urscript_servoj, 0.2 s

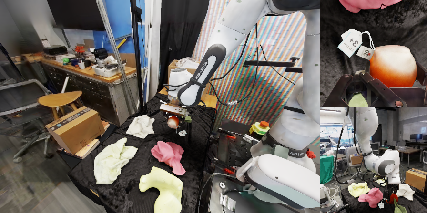R joints -4 22 3 -138 -4 160 85, 489 3 99, 0 0 -100, 99 15 0, 74. Camera 283 538 616, 41 -71 -57, -86 -51 2
servoj([-0.0654, 0.3817, 0.0598, -2.4128, -0.0753, 2.7975, 1.4773])
rq_move(41)

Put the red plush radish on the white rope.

servoj([-0.1285, 0.3688, 0.0887, -2.4169, -0.1148, 2.7812, 1.2528])
rq_move(156)
